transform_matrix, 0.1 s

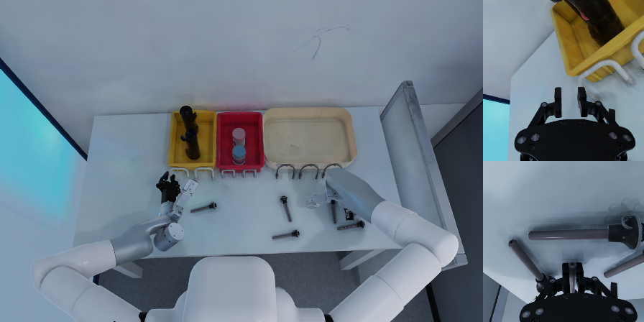R 399 -409 20, -3 -37 -93, 100 -7 0, 8. L 496 250 107, 93 14 -34, -15 -71 -69, 20. Camera 10 -15 1262, 43 1 -90, 1 -100 0
right matrix: 0.065 0.998 -0.026 0.399 0.924 -0.070 -0.375 -0.409 -0.376 0.001 -0.927 0.020; gripper: 0.008
left matrix: 0.337 -0.146 0.930 0.496 -0.693 -0.707 0.140 0.250 0.638 -0.692 -0.339 0.107; gripper: 0.020

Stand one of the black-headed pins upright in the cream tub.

right matrix: 0.065 0.998 -0.022 0.399 0.924 -0.069 -0.376 -0.409 -0.377 0.004 -0.926 0.052; gripper: 0.000
left matrix: 0.337 -0.145 0.930 0.496 -0.692 -0.708 0.141 0.250 0.638 -0.691 -0.339 0.107
